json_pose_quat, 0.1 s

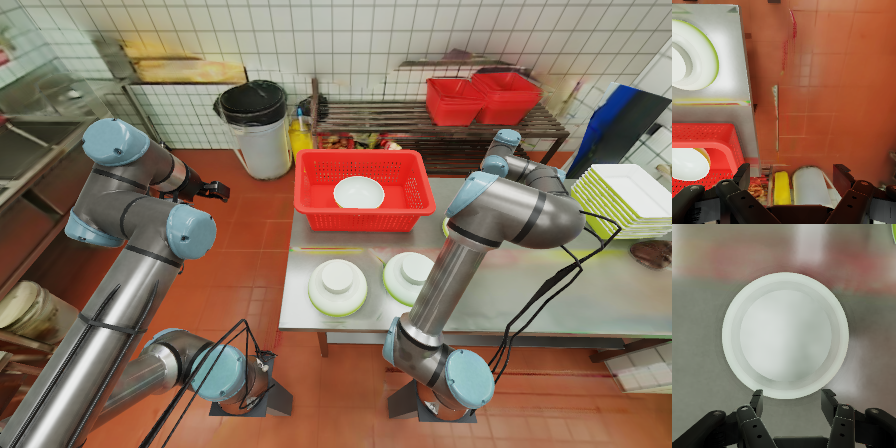R 676 -550 122, 0 0 -100, -11 99 0, 65. L 374 365 430, 47 1 -88, -1 100 1, 88. Camera -112 10 932, 63 2 -78, 2 -100 -1
{"right": {"position": [0.676, -0.550, 0.122], "rotation": [0.001, 0.054, -0.999, 0.002], "gripper": 0.065}, "left": {"position": [0.374, 0.365, 0.430], "rotation": [0.244, -0.001, 0.970, 0.007], "gripper": 0.088}}

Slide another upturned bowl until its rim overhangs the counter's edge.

{"right": {"position": [0.675, -0.556, 0.096], "rotation": [0.001, 0.052, -0.999, 0.002]}}
